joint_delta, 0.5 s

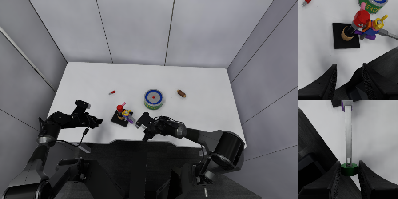R joints 56 92 -51 -3 34 3, 194 -31 100, 20 26 -94, 82 -58 2, 25. L joints 9 58 -33 -38 54 48, 215 230 178, 37 -44 -82, -40 -87 29, 36. Camera -89 -22 936, 50 -1 -87, 2 -100 2

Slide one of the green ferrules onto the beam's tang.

R499516478502505498475 L500500500500500500499
